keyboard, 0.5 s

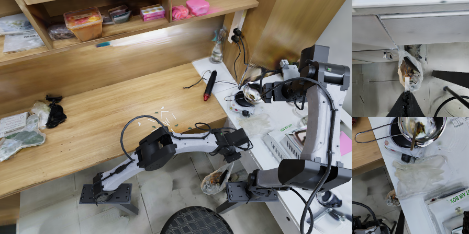R 373 549 442, 1 89 45, 100 -1 1, 94. L 274 843 337, 48 86 15, 30 0 -95, 2. Camera 857, 0 84 54, 100 0 0

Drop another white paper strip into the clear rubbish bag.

L> a42 r12 w17 i2 e4 j4 z19
